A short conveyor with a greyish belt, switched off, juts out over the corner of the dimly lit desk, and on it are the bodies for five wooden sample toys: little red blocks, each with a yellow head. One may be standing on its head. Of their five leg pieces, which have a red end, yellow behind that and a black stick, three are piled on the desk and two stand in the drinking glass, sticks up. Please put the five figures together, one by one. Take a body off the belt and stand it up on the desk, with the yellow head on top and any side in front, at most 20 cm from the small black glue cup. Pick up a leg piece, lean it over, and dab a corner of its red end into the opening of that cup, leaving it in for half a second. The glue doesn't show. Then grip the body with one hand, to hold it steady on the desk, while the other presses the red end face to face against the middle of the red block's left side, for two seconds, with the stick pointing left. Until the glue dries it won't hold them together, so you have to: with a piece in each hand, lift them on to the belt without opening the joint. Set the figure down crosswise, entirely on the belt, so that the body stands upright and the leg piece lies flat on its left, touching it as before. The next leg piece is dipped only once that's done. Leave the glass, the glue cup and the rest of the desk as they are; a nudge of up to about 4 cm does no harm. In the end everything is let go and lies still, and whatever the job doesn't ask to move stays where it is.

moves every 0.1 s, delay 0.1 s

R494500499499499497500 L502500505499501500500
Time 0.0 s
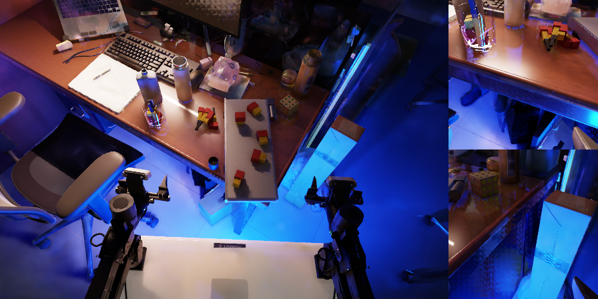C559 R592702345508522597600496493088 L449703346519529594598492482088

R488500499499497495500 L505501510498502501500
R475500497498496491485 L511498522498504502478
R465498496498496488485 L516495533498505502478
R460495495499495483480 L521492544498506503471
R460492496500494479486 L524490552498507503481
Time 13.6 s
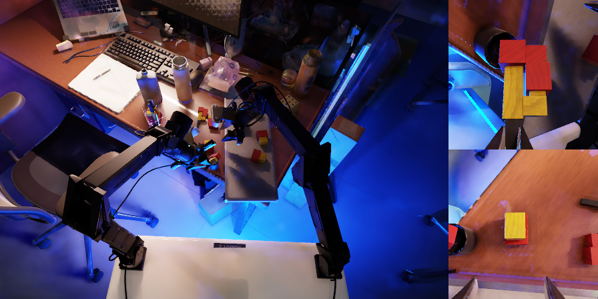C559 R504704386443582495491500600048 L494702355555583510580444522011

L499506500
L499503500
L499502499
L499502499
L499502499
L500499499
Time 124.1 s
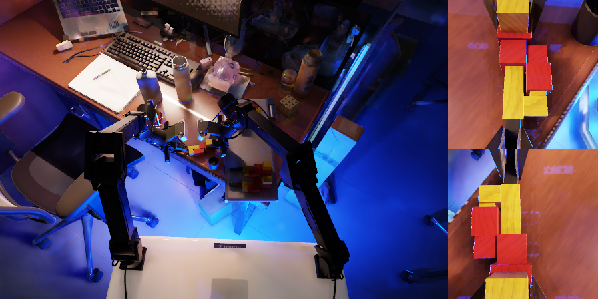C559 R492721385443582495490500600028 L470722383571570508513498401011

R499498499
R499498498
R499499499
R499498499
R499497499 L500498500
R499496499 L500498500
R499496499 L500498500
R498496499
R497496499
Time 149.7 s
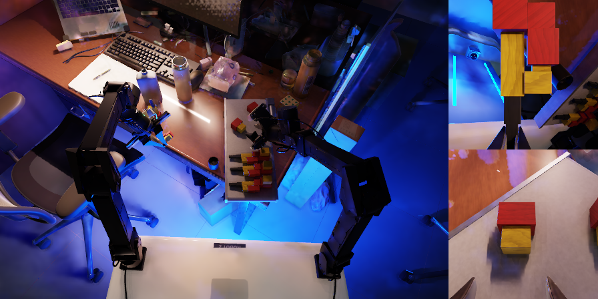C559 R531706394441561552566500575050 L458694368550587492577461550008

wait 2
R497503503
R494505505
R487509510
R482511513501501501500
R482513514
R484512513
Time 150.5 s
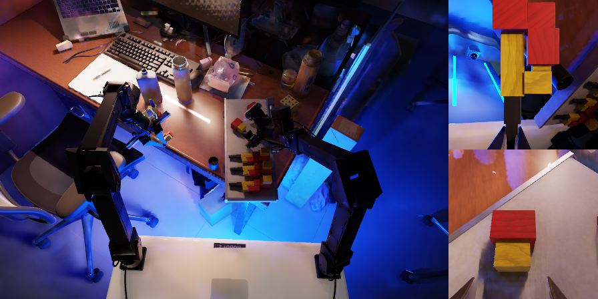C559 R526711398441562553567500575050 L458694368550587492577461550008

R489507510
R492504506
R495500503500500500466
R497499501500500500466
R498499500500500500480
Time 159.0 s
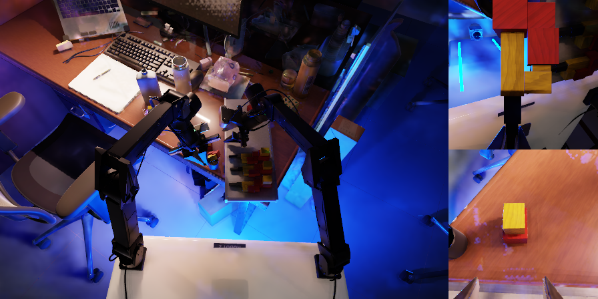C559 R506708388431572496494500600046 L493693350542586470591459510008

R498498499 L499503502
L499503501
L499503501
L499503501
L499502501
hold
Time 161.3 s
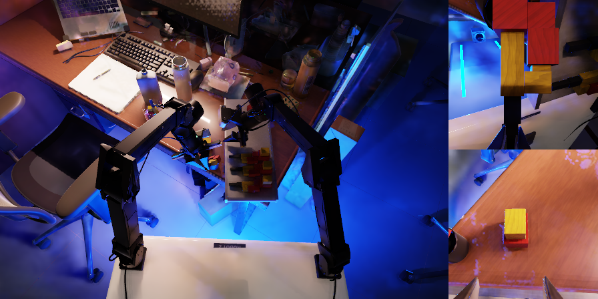C559 R505707388430571496494500600046 L493701350541586470591461510008

R498502500 L496480503
R491508499 L484480512505508499493
R485515499 L473483519509514499493
R479523498 L462492529515522498493
R477529499 L457499533519528497493
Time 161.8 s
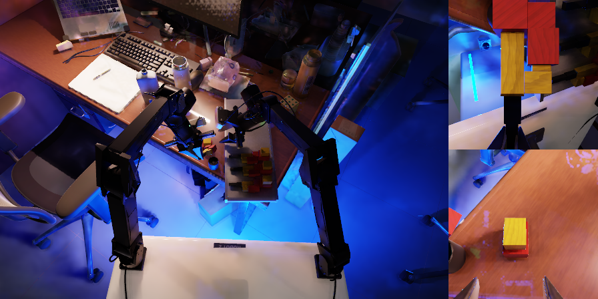C559 R501709387429570495493499600046 L486694357540588474591458497008

R477528500 L457510534522534496493
R479527501 L459515533524537496493
R484522502 L465522532526540496493
R488518502 L469527531528540495493
R493512503 L474533527528541495493
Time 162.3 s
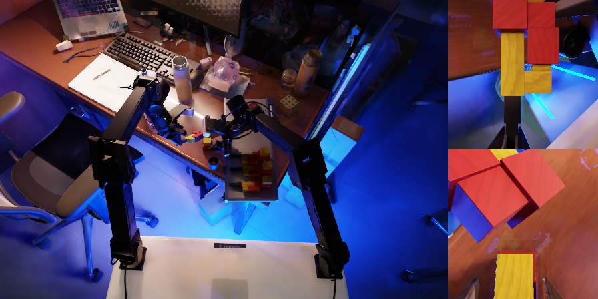C559 R491720386429570494493501600046 L467701374536592486571463440008

R496508504 L477535525529541495493
R498505504 L485535521528539495493
R500504503 L490535519527537494493
R500504503 L500528515521529494493
R501504503 L507521512516521495493
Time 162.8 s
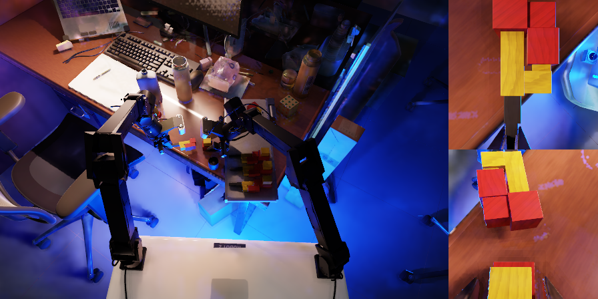C559 R489722386429570495493500600046 L457720383540592499522490403008

R501504503 L511509508509511497493
R501503502 L513502505504505497493
R500502501500501500470 L510498503502502498493
R500500500500500500470 L506498501
R500500500500500500483 L504498501
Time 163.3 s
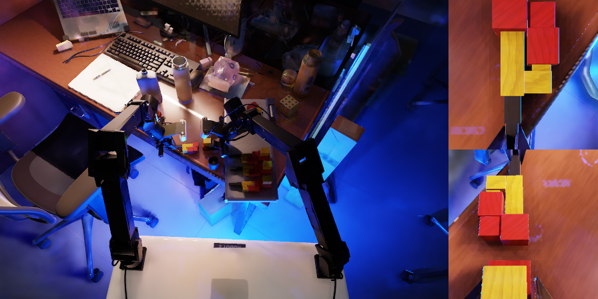C559 R489723387429571496494500600031 L459724385542591503508499400008

R500500499500500500489 L503498500
R500500500500500500489 L503498500
R500500500500500500489 L504498501
L503497501
L502498501
L502498500
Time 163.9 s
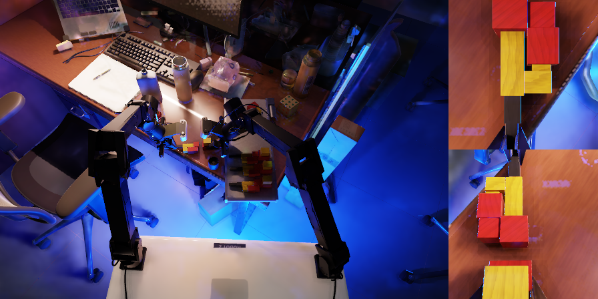C559 R490723387430571496494500600028 L460724385543590503508499400008

hold
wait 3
L502500501
L507500501
L510501501
L512501501500501500493
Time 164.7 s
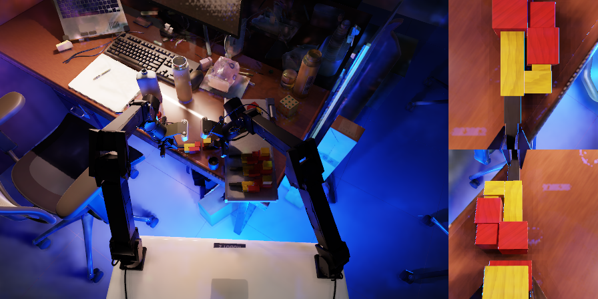C559 R490723387430571496494500600028 L462724385543590503507500400008

L509501501
L507501501
L508501501
L508501501
L507501501
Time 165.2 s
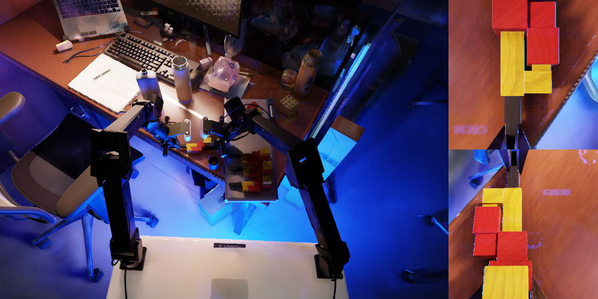C559 R490723387429571496494500600028 L463724386542591503507500400008

L507501500
L507502500
L508502500
L507501500
L500500500500500500493
hold
hold
hold
hold
hold
hold
hold
hold
L502500500
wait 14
R500498499 L502499500
R500496499 L502498500
R499497499 L502498500
R499497499 L502498500
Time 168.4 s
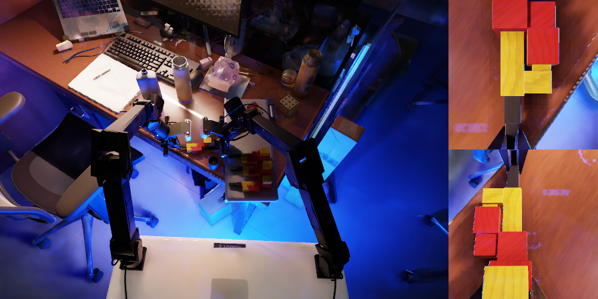C559 R490723387430571496495500600028 L463724386541591503507500400008

R499497499 L502498500
R499497499 L502498500
R499497499 L502498500
R499497499 L502498500
R499497499 L502498500
R499497499 L501499500
R499497500
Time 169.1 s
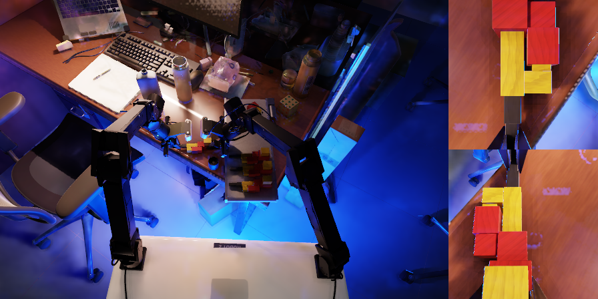C559 R490723387430572496495500600028 L463724385541591503507500400008

R499497500 L501499501
R499497500 L501499501
R499498500
R499498500
R498498500
R499498500
R499498500
R499498500
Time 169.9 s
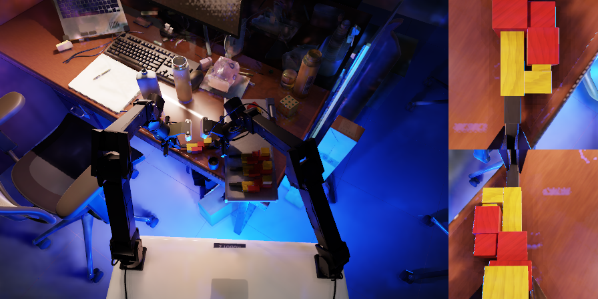C559 R490722387430572496495500600028 L464723385541591503507500400008

R499499499
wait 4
R499498499 L501498499
R500497498 L501497498
R502493497499499500490 L502493497499500500493
R503490497 L503489497498500500493
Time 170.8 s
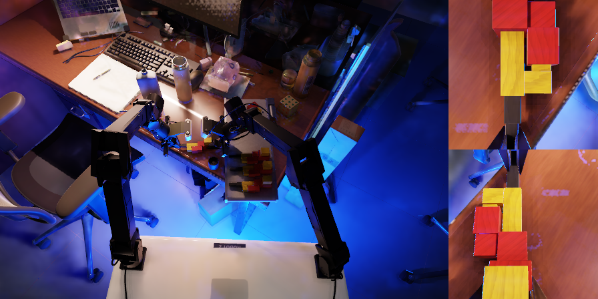C559 R490722387430571496495500600028 L464723385542591503507500400008

R506486497 L506485496
R509483497 L509482496
R513481497 L512480497498499501493
R516480497 L515479498
R520481497 L519480498
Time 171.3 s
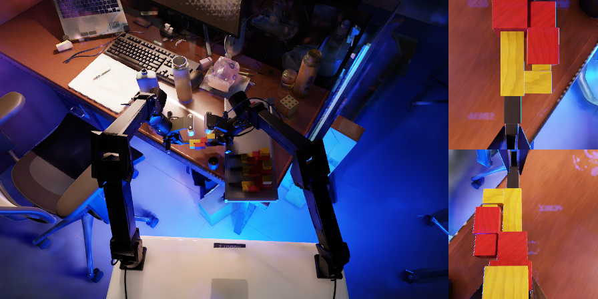C559 R494714387430571496495500600028 L468715385542591501507498400008

R523482496 L522481498
R526485496 L526484499500499501493
R528487496 L528486500
R530490496 L529489500
R531493496499499500490 L531492501
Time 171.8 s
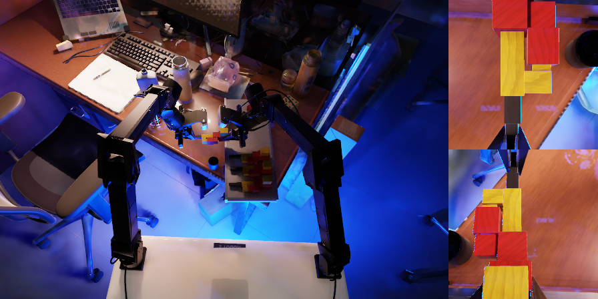C559 R506705387430571497495499600028 L480706385543590502507498400008

R532498495 L532497501500499502493
R532500496 L532498502501500502493
R532501496499500501490 L532500503
R532503496 L532502503
R531506497 L532505504502500501493
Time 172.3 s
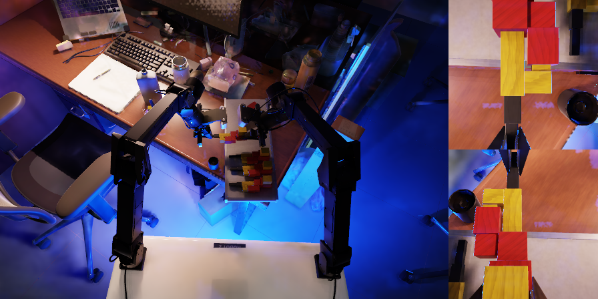C559 R522703386429571498496499600028 L496704384543590501506498400008

R531508498 L532507505
R529511498499500500490 L531509504
R527512498 L529511504503501501493
R522513499499501500490 L524512505503501501493
R518514499 L520513504503501501493
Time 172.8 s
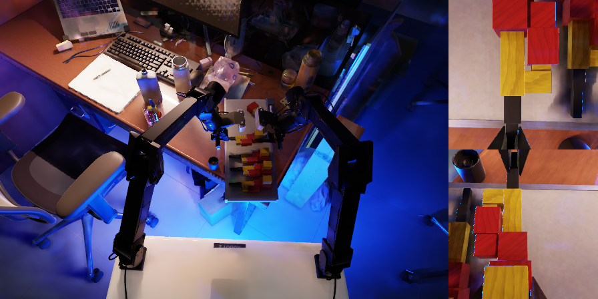C559 R537707386430571499497499600028 L510708384543590500505498400008

R512513500 L513512504503501501493
R507512500499501501490 L509511504503501501493
R503511499 L505510502
R502510498 L503509501
R501507498498500500490 L502506501
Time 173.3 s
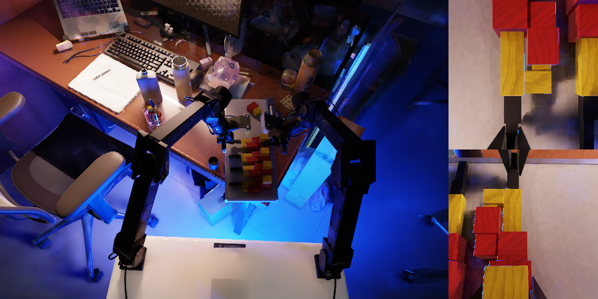C559 R541712385429571500498498600028 L514713385543590500504498400008

R501505498 L502504501
R501504498 L501503501
R500503498 L501502501
R500503497
R500503497
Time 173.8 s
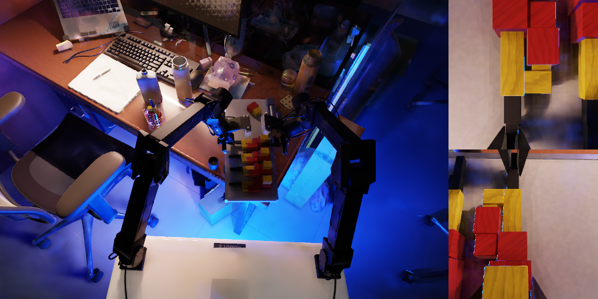C559 R541712385430571500498498600028 L515714385544590500504499400008

R500503498
R500502498
R500502498
R500502498
R501502498 L499501501
R502502498 L498502501
R504502498498500500514 L496502502501500502514
R505502498498500501511 L494502502501500503511
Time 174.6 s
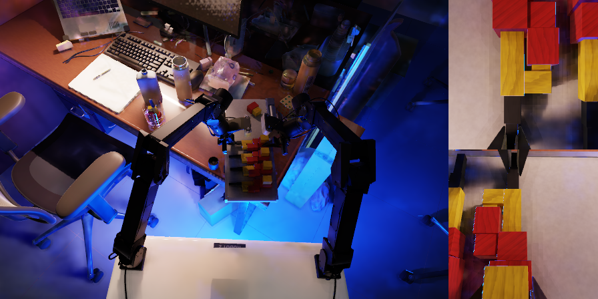C559 R541713385429571499498499600029 L515714384544590500503499400009

R508504499498501499507 L491502503501500504507
R514508501498502494500 L482505507502497506500
R520504501498502493500 L478499507501497507500
R524499501498502493500 L475492506501497507500
R532490500498505494500 L466482508504499509500
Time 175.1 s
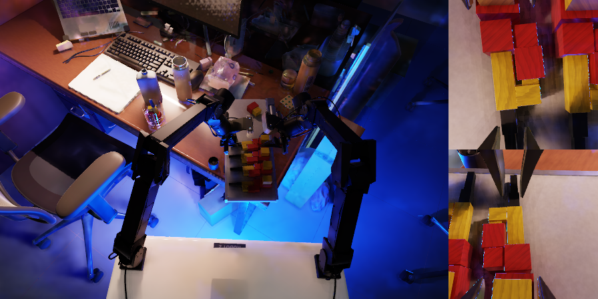C559 R541709385425567498496499600038 L517712383547588498500498400018

R537482498498506494500 L458478508507502511500
R531475501499516496500 L442481515515510518500
R524473504499526498500 L431488520521517524500
R510483522500536500508 L422495524525522529508
R503494540500543501508 L418496525527525531508
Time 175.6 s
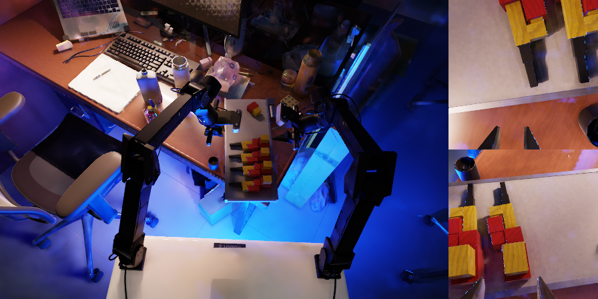C559 R549697385425564514517498598040 L502702388538592509481517403020

R497512557499545500508 L417496526529526532508
R496522566499545500505 L418494527530526532500
R500528562500539500500 L419491528530526532500
R505530554500534499500 L419490529530526532500
R511521538500524497500 L419489528529526532500
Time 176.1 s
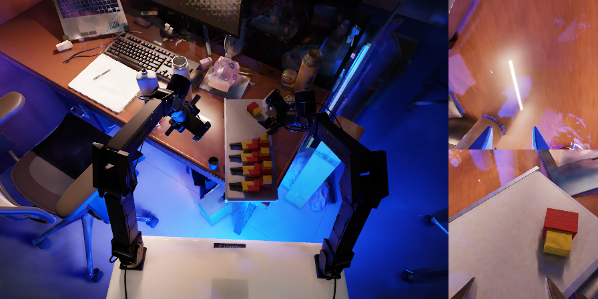C559 R541702406438560551565502576049 L473698399518590541433541439029

R514512525501517496500 L419488527529525532500
R517504517502512496500 L423488524528524531500
R517504513502510496500 L428488522526523530500
R517506511501508495500 L443491517520517524500
R518507510500508495500 L455494512514510519500
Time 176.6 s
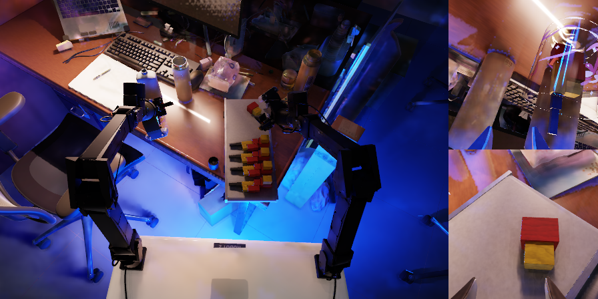C559 R540705412443558558573503568049 L445692410516568571404529494029

R518507509500508494500 L471498505506502512500
R518506509500508494500 L479502501501497508500
R515505508500507495500 L480505499499494506500
R509504505500504497500 L480505499499493505500
R505502502 L480505499498492505500
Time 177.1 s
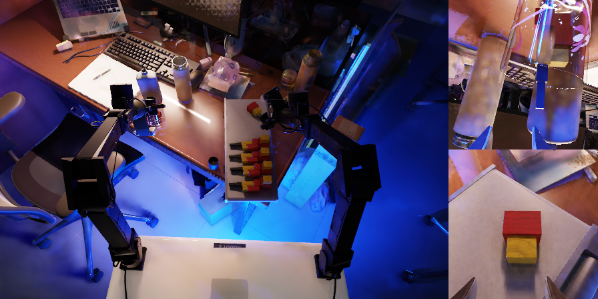C559 R543706414448560561577501564049 L441690413520562576403521508029

R503501501 L480505499498492505500
L483505499498493504500
L489503499499495503500
L494503499499497502500
L497502499
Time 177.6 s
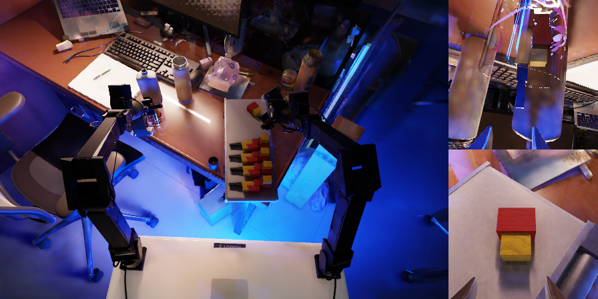C559 R544707414450561561577500563049 L437691413513563577402517502029

L498501500
hold
hold
R498502503 L500503504502500500500
R495505506 L500506507504501501500
R491511510 L501511515506501502500
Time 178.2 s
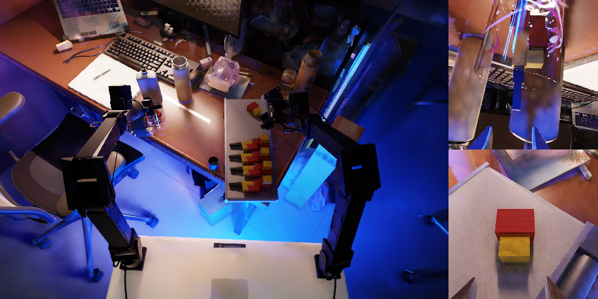C559 R544707415450561561578500563049 L436692413512563577401517502029

R487514513 L502513521508502503500
R486513514 L502511522507501503500
R487510514 L503509521505501502500
R491506510 L502504516504501501500
R494503506 L501500512503500501500
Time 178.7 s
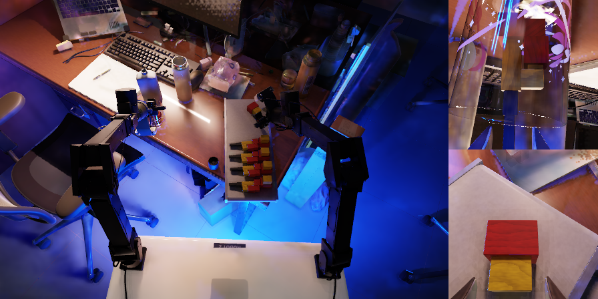C559 R539714421450562561577500563049 L437699421511558581401514504029

R496500504501501501467 L502497507502500500471
R497499502501501501467 L501497504502500500471
R498499501501500500481 L501497503502501500486
R498499501501500500489 L501497503502500500493
R498499501501500500489 L501498502501500500493
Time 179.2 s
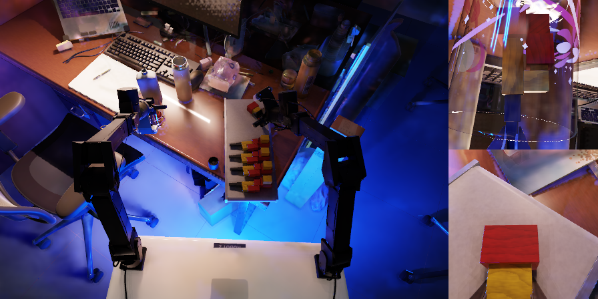C559 R539714422451562561578500563028 L437700423511557582401513504008

R498499501501500501489 L501498502501500500493
R498499501 L500498502
L500498502
L500498502
L500498501
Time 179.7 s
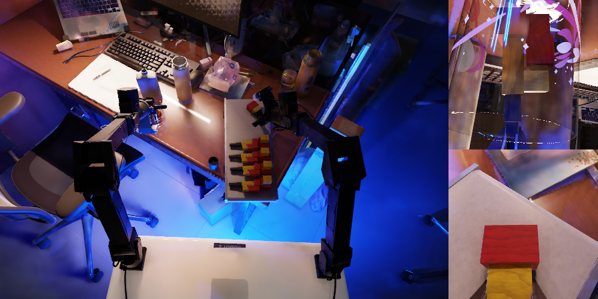C559 R538714422451561562578500562028 L437699423511556582401513505008

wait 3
L501495499
L501492497
L501482494
L501475491
L501468491
L501465493
L501465493497500499493
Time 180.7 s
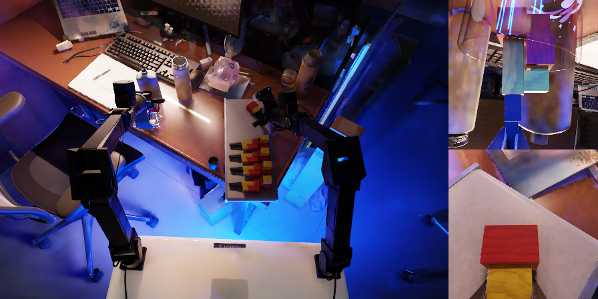C559 R538714422450561562578500562028 L437687422511554583401513505008

L501466492496499498493
L504477485492495489493
L507487478489491481493
L510500470485486472493
L514506465483483465493
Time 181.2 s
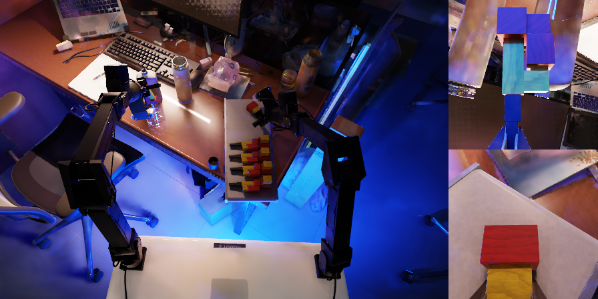C559 R538714422450561562578500562028 L438673417512558580404528495008

L515508463481481462493
L516510462479479462493
L515511462478478463493
L515511462477477464493
L516510461476475465493
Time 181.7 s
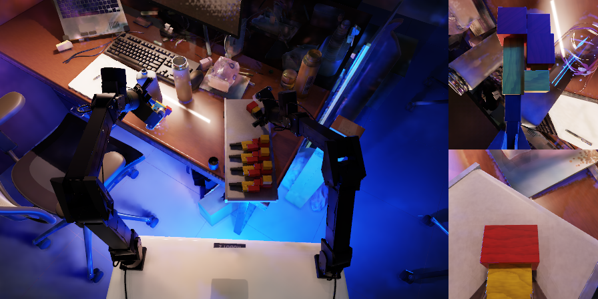C559 R538714422450561562578500562028 L443674402522569568439565454008

L516510461476474466493
L516509461475474468493
L516509461474473469493
L516509461473472470493
L516507461473472470493
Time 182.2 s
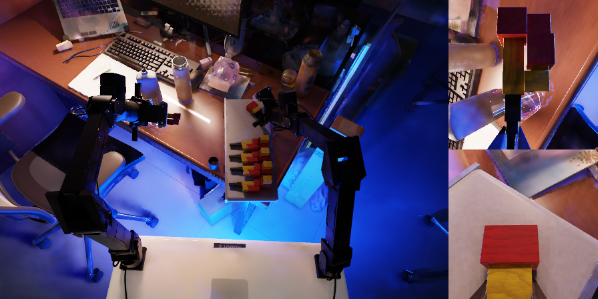C559 R538714422450561562578500562028 L448676386531578554499557418008

R500496500 L516508460472471472493
R500493500 L517508460471471473493
R496485496501497497490 L516508461470470475493
R491476493502495495490 L516507461470470476493
R479474484506488489490 L516506460469469478493
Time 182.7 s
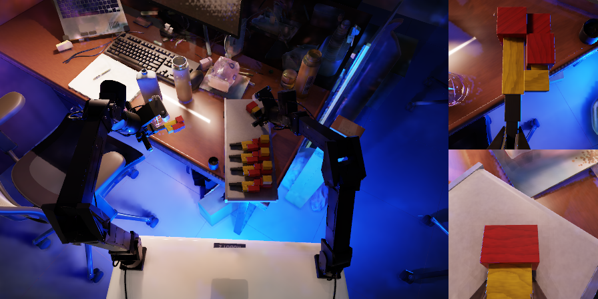C559 R537712421450562561577499564028 L453678370540583538554512417008

R471479477508483483490 L516506460468469478493
R465488471510478476490 L516506460467469480493
R464493470512475473490 L516506461467469481493
R466495471513473471490 L516505461467468483493
R469496472514472470490 L515504461466468484493
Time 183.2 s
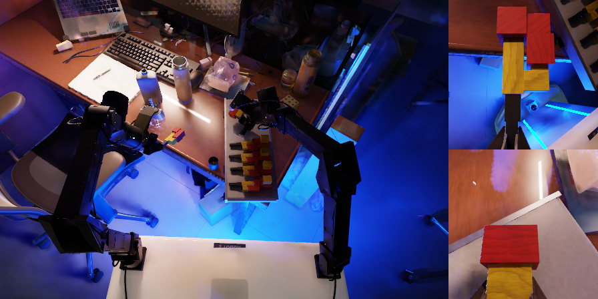C559 R519705410451570553547470583028 L459679354548585522584463459008

R473499476514471468490 L515504461465468486493
R477505478513470467490 L515504461465468487493
R481507480513470467490 L515504462465470488493
R483506481513470467490 L514503464466471489493
R484505482514470467490 L511502471473478492493
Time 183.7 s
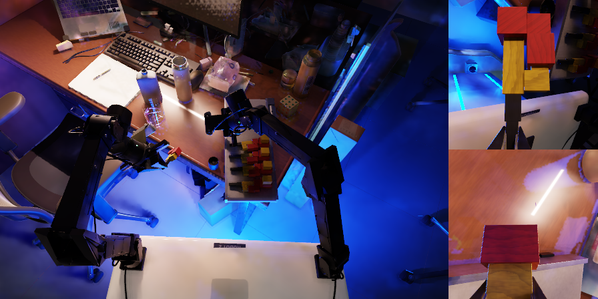C559 R504705399463580547483445581028 L464680339555583507580446526008

R484506482514469467490 L509501478479484494493
R487506485514469467490 L506500486487492496493
R490506487514470467490 L504500490492497497493
R494505491514470467490 L503500492495499498493
R496504492514470467490 L503500492496500498493
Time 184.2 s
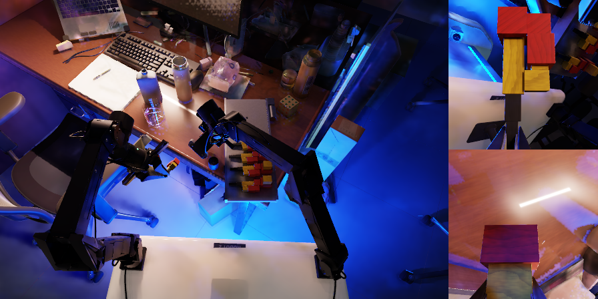C559 R493708391479584549424454546028 L466680334557582501571450550008

R497504493514470467490 L503500492496500498493
R497505494514470467490 L503501492496500498493
R498508496511475472490 L502501494497500498493
R499511499510481478490 L501500497
R503514501506489486490
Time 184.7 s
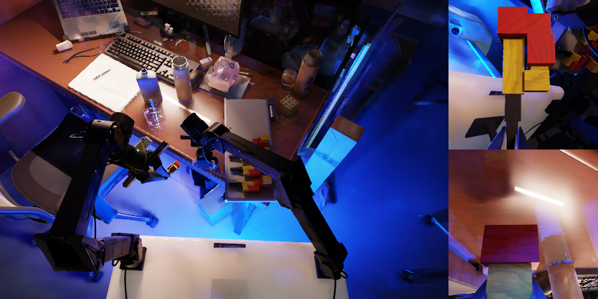C559 R489711387492581558400490499028 L467680332559581499570450551008

R504515502504495492490
R504509503502499496490
R504504503502501497490
R505500502502501497490
R505500502501501497490
